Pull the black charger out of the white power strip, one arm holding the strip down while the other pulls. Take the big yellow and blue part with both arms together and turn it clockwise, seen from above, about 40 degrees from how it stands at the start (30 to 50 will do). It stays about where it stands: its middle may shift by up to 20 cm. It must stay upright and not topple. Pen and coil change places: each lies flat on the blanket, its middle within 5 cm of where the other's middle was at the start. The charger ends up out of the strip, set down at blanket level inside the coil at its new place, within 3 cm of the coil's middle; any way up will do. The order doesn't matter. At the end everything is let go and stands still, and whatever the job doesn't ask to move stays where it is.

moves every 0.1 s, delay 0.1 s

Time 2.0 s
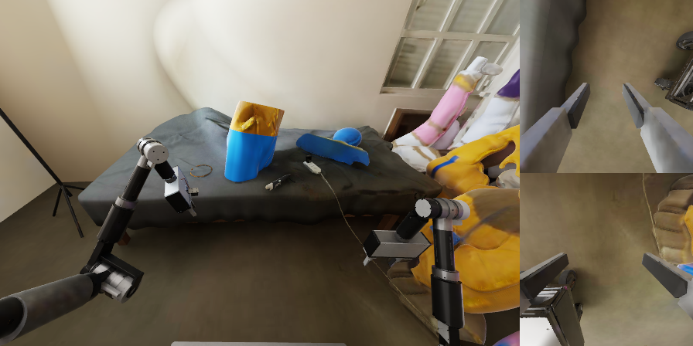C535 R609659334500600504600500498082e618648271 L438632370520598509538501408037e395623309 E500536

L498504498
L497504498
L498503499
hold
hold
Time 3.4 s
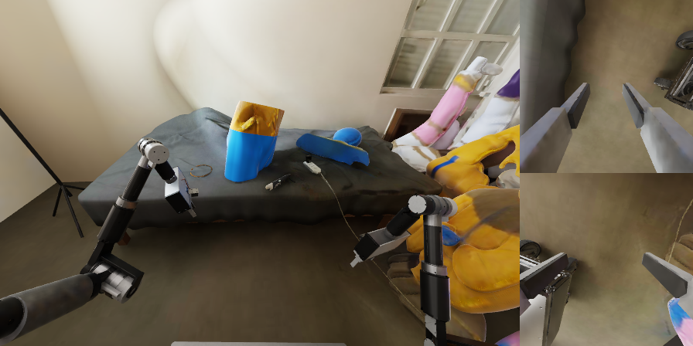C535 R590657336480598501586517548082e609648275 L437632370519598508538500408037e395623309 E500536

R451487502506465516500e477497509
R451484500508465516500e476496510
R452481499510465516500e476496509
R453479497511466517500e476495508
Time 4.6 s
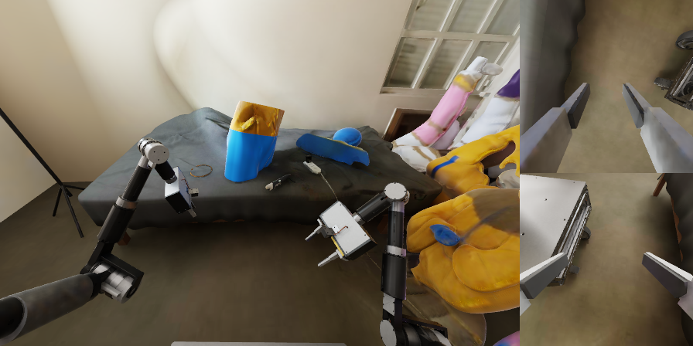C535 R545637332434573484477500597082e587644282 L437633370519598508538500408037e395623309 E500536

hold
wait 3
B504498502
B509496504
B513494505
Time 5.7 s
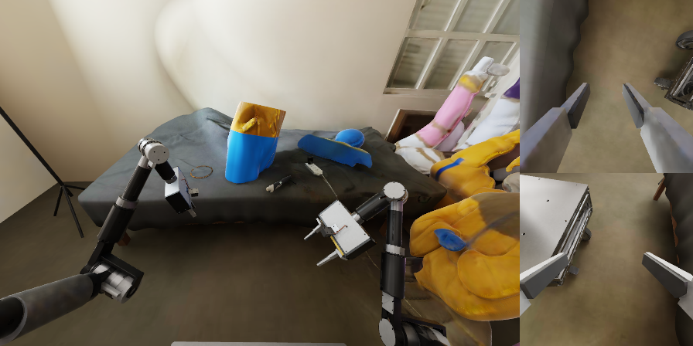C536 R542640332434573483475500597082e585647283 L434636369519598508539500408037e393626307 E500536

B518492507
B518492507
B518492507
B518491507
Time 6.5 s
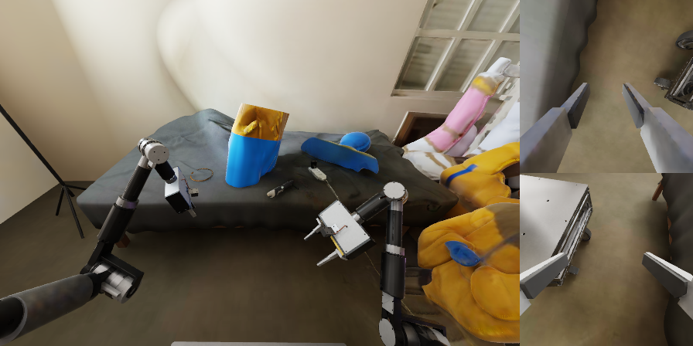C536 R544638336434573484477500597082e586645286 L437634374519598508538500407036e394624313 E500536

B518492507
B518492507
B518492507
B518492507
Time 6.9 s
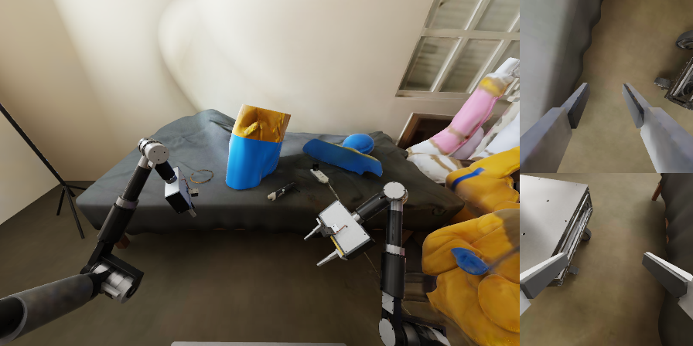C536 R544637331434573483475500597082e587644282 L437633368519598508539500408036e395623307 E500536

B518492507
B518491507
B518491507
B518491507
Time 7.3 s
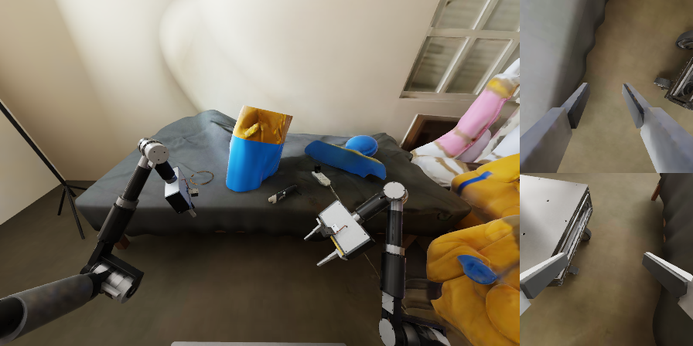C536 R542636331434573484476500597082e583643281 L434632369519598508538500408036e392622308 E500536

B518492507
B518492507
B518492507
B518492507
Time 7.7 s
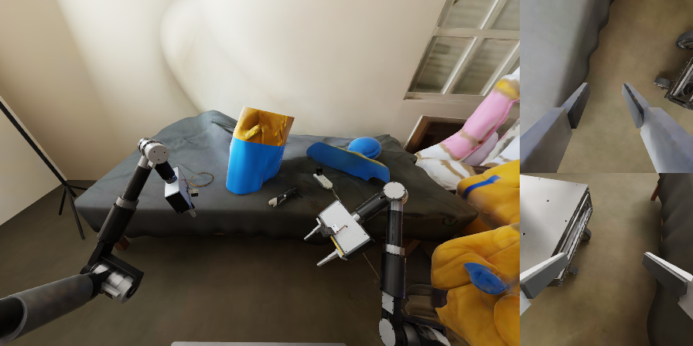C536 R543639329434573484477500597082e584646279 L435635368519598508538500407036e393625307 E500536

B518492507
B518492507
B518492507
B518491507
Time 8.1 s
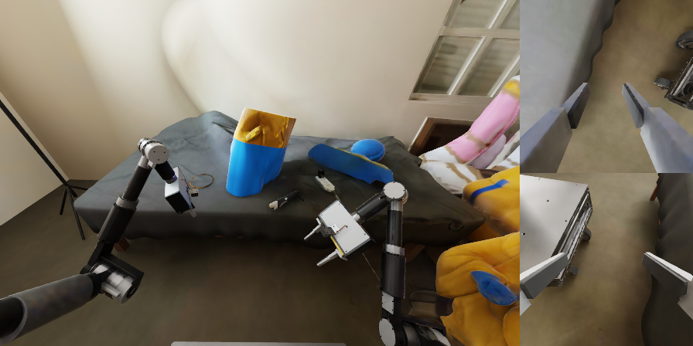C535 R538634333434573484477500597082e579642283 L430631371519598508538500407036e388621310 E500536

B518491507
B518491508
B518492507
B518492507
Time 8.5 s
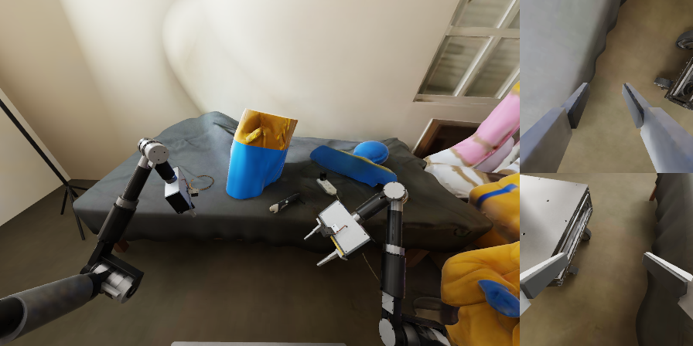C536 R540634333434573483476500597082e582642284 L432631371519598508539500408036e390621310 E500536

B518492507
B518492507
B518491507
B518491507
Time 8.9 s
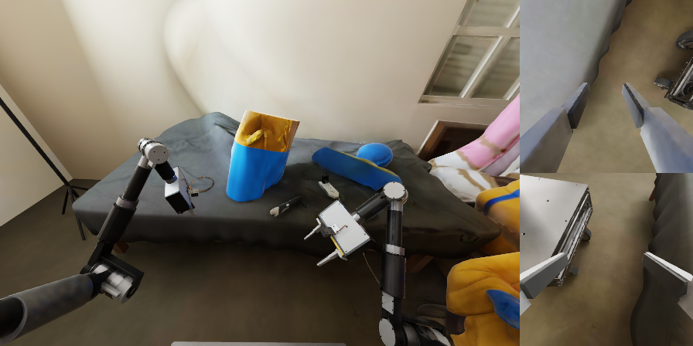C536 R544639329434573483476500597082e586646279 L436635367519598508539500408036e394625305 E500536

B518491507
B518492507
B518492507
B518492507
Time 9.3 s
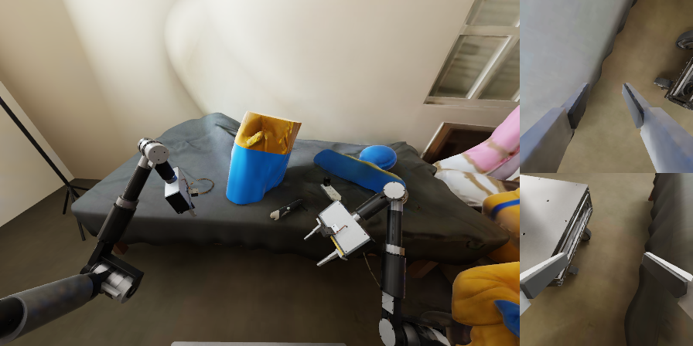C535 R548638332434573484477500597082e589645283 L440634371519598508538500407036e398624310 E500536

B518492507
B518492507
B518492507
B518492507
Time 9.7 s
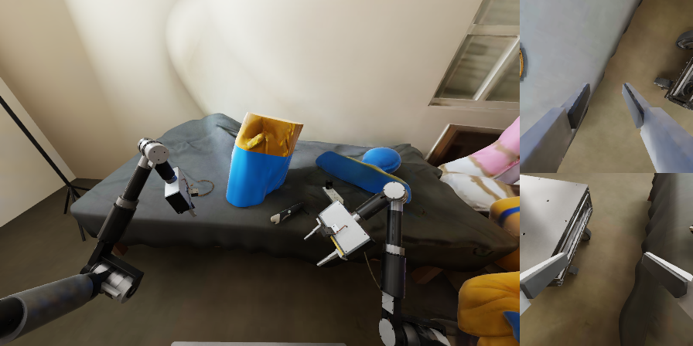C536 R544636328433573485478500598082e585644277 L438633368520598508536500407036e394623308 E500536

B518491507
B518491507
B518491507
B518491507
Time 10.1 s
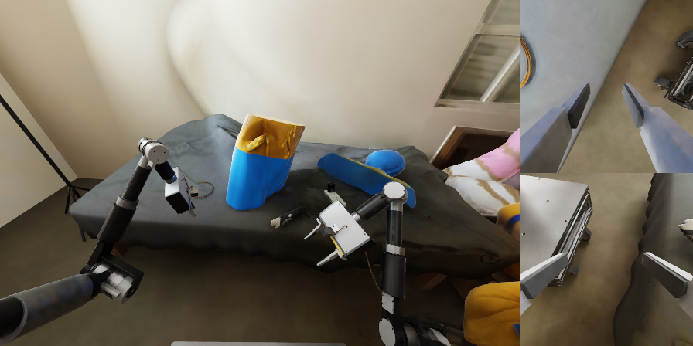C536 R547636336434573484476500597082e589643286 L439632374519598508538500408036e397622313 E500536

B518492507
B518492507
B517492507
B517492507
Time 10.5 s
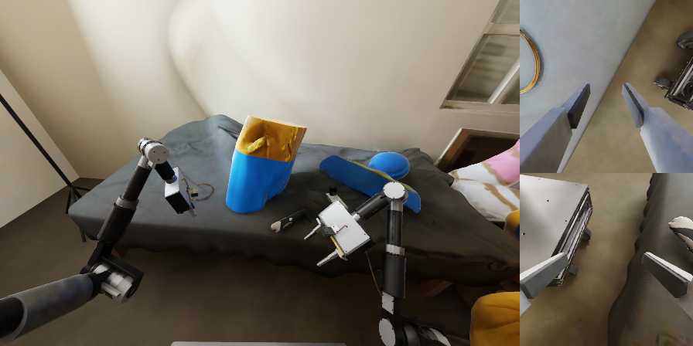C535 R542636331434573484477500597082e583644281 L435633370519598508538500407036e392623308 E500536

B517492508
B518492508
B518491507
B518491507
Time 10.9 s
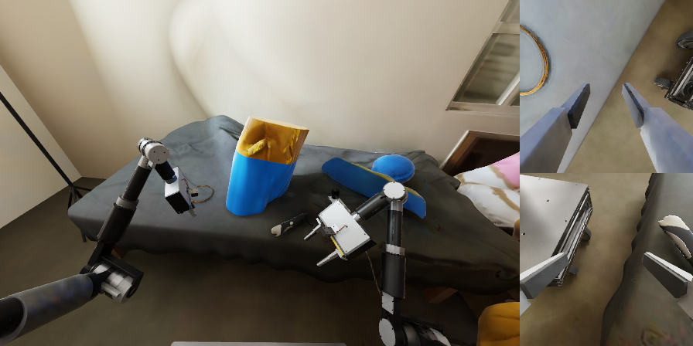C536 R543638333433573485479500598082e584646282 L437635373520598508536500407036e393625313 E500536

B518491507
B518492507
B518492507
B518492507
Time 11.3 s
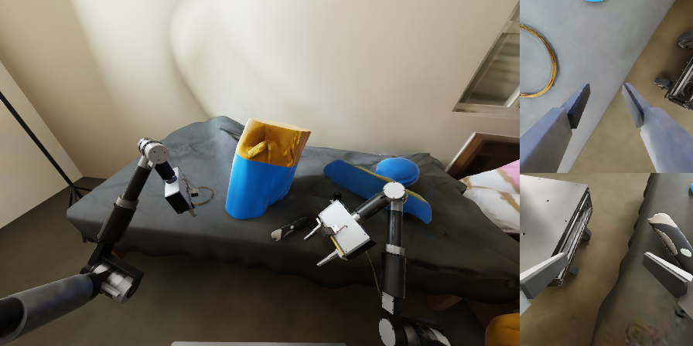C536 R544634332434573484476500597082e586641282 L437630370519598508538500408036e394620309 E500536

B518492507
B518491507
B518491507
B518491507
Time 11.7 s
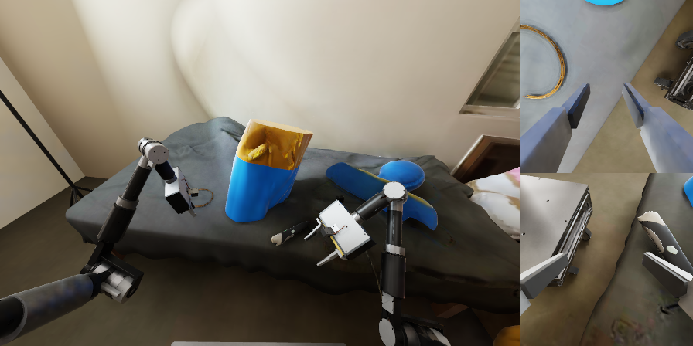C536 R542637334434573483476500597082e584645284 L435634371519598508538500408036e393624310 E500536

B518492507
B518492507
B518492507
B518492507
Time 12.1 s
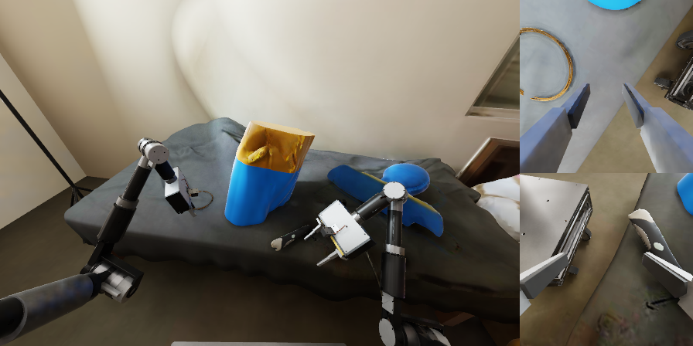C535 R542634331434573484476500597082e584642281 L435631370519598508538500408036e393621308 E500536

B518491507
B518491507
B518491507
B518492507
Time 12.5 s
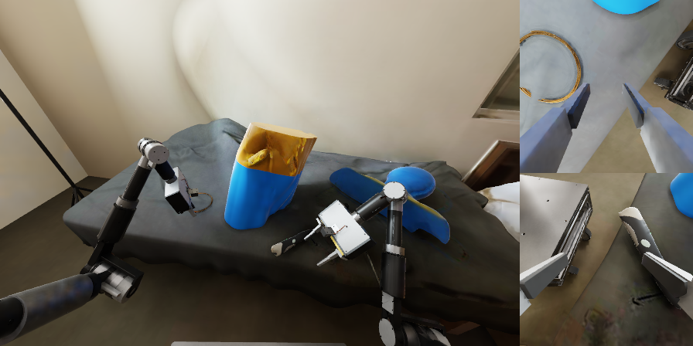C536 R545637330434573483476500597082e587644281 L438633368519598508538500408036e396623307 E500536

B518492507
B517492507
B517492507
B517491507
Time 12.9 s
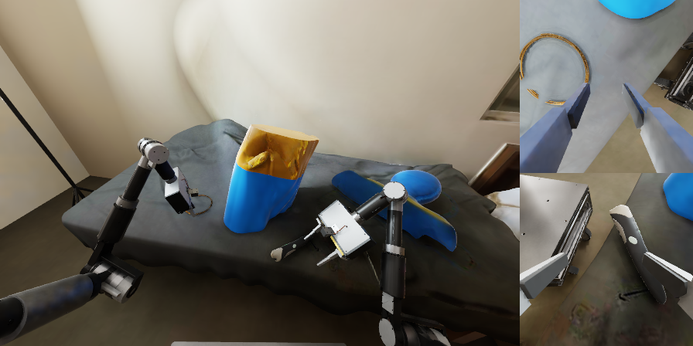C535 R545636334434573483476500597082e587643284 L437632371519598508539500408036e395622310 E500536

B518491507
B518491507
B518491507
B518492507
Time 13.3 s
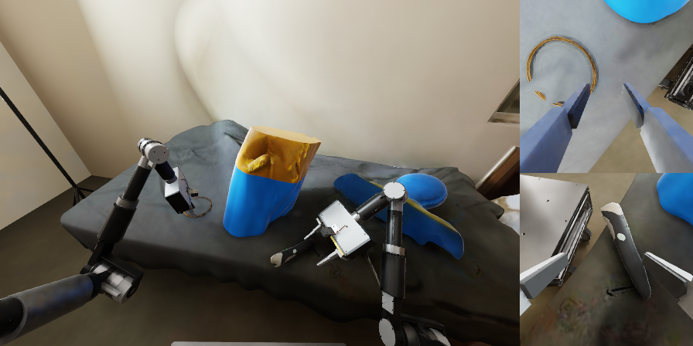C535 R545636331434573484477500597082e586643281 L438632371519598508537500407036e395623310 E500536

B518492507
B518492507
B518492507
B518491507
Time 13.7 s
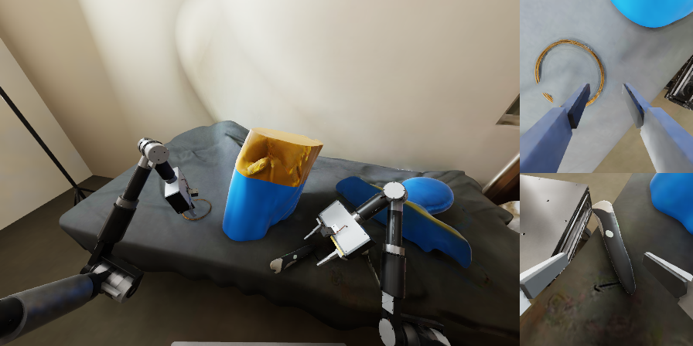C535 R544636334434573484476500597082e586643284 L437632372519598508538500408036e395622311 E500536

B518491507
B513493506
B508495504
hold
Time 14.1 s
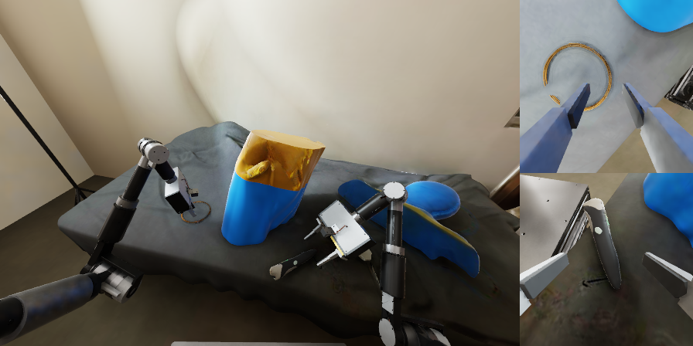C536 R544636331434573484477500597082e586643280 L437632369519598508538500407036e395622308 E500536

hold
hold
hold
R497503498500500500484 L499504498
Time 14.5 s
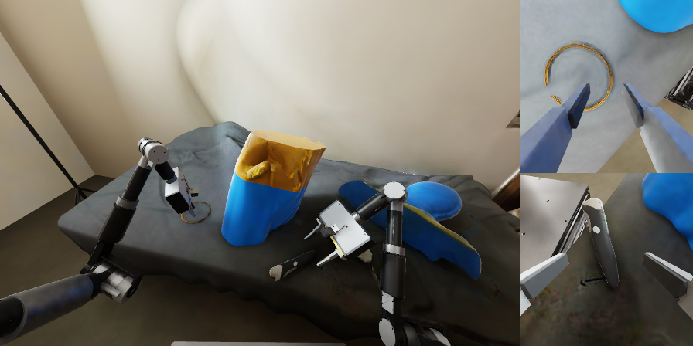C536 R544636330434573484477500597082e586644280 L437632369519598508538500407036e394623307 E500536

R494506497500500500484 L498508495
R493507497500499500494 L498510493
R493508497 L498510493
R493508496 L499511496
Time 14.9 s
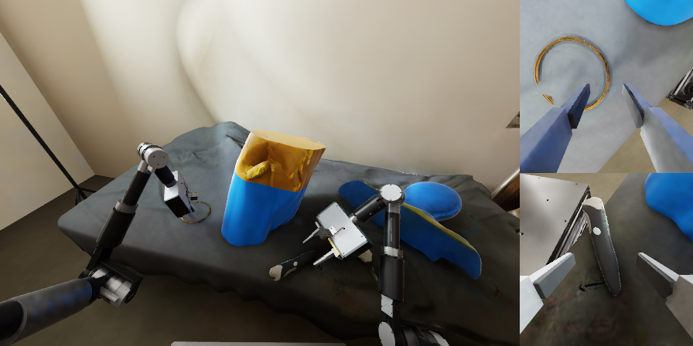C536 R542639329434573483476500597067e585645278 L436637366519598508538500407036e394626305 E500536

R493508496 L501512499
R493508497500499500500 L502512500
R493507497 L502512501
R492507496 L502512501
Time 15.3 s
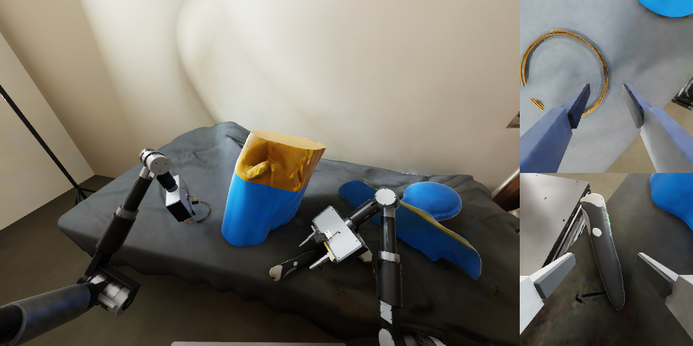C536 R539642328434573483475500597066e584646275 L437641366519598508538500407036e393628303 E500536

R492508496500499500500 L502512500
R493508497 L502512500
R493508497 L501512500
R496504498500499500460 L501507500501500500463
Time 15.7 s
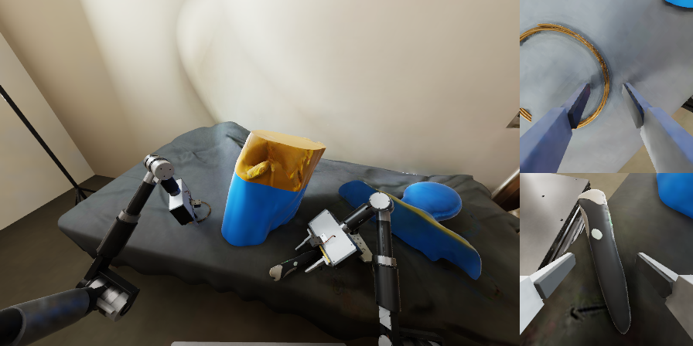C536 R536645326434573482474500597055e583647273 L438646367520598508538500407024e393630301 E500536

R499501499500499500460 L500502500501500500463
R500500500500500500460 L498503498500500501488
R500500500500500500468 L500500498500500500495
R500500500500500500469 L501499499500500500495
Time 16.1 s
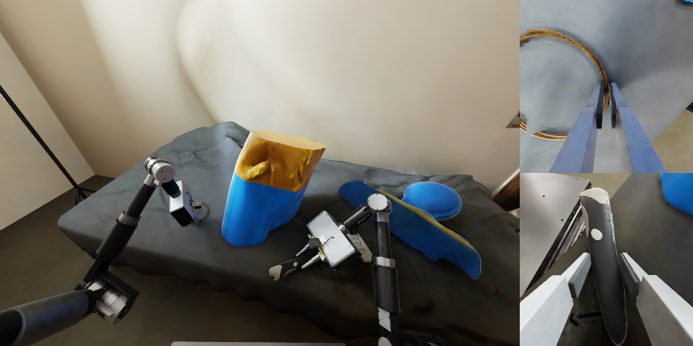C536 R536645326434573482474500596031e583647273 L438646366519598509538501407006e393630300 E500536

R500501500500500500469 L500500500500500500495
R500500500500500500469
R500490500 L500490500
R500480501 L500480500
R499476497 L496475502
R499476493 L492475503
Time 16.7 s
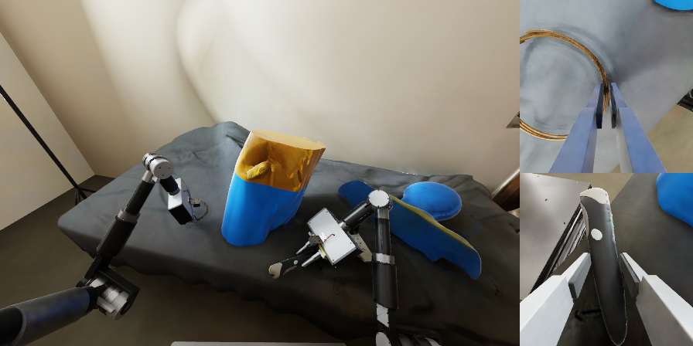C536 R535638325434573482474501596031e581645275 L437639366519598508537501407006e392627303 E500536

R499476480 L480475506
R499475468e496500497 L469475509
R499475465e497501497 L464475510
R500477464 L464475510
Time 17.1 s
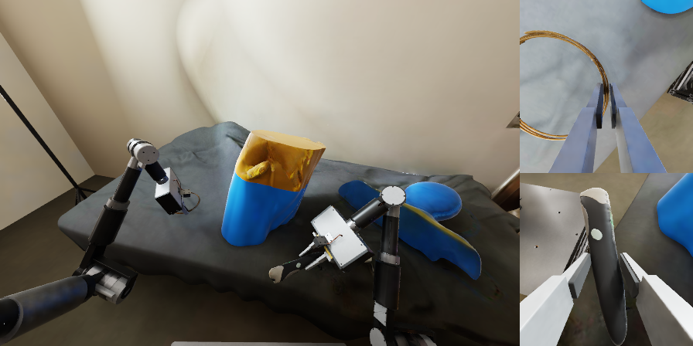C536 R535627312434573482474500597031e578644276 L425629369519598508537501407006e388621307 E500536

R499487480 L479485506
R499496496e502500500 L493495502
Re505501501
hold
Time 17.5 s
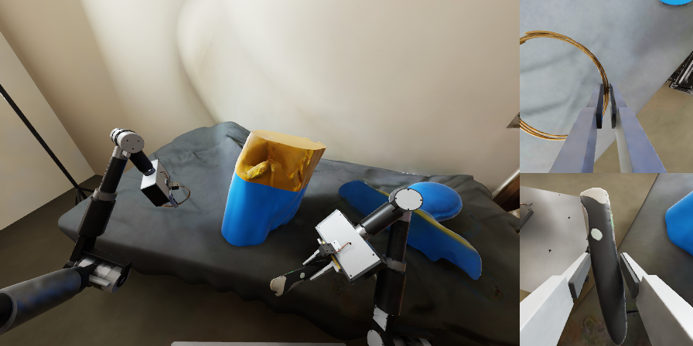C536 R535625309434573482474500596031e577644275 L421626371519598509538501408006e385618309 E500536

hold
hold
L486491504
L471482508
L465477510
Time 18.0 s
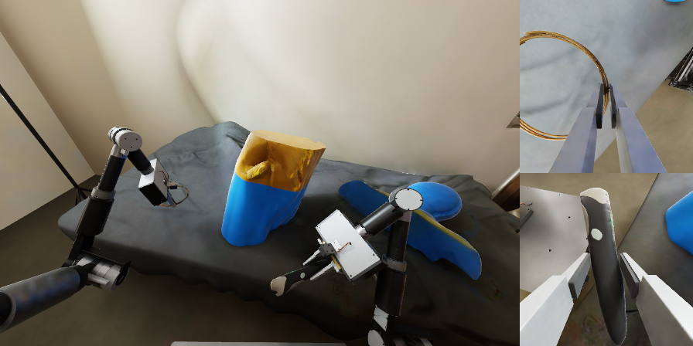C536 R535625309434573482474500596031e577644275 L414622372519598509537501407006e382615310 E500536

L465477510
L465477510499499500495
L464476511
L479485507
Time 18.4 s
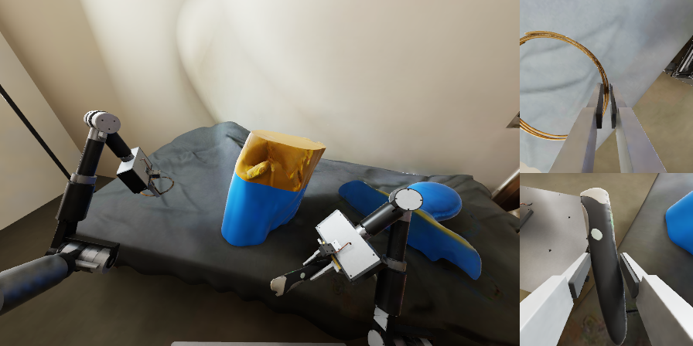C536 R535625309434573482474500596031e577644275 L401614376519598508538500407006e376608313 E500536

L494495502
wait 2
B501505504
B501510507
B501515510
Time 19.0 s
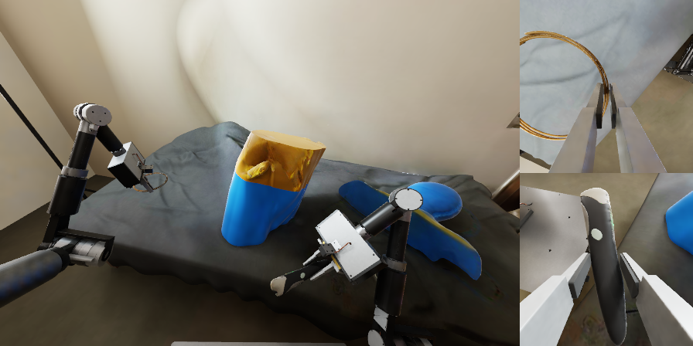C536 R534625309434573482473500596031e575644276 L397612376519598508539500408006e371605313 E500536

B500518512
B500520514
B499520514
B499520514
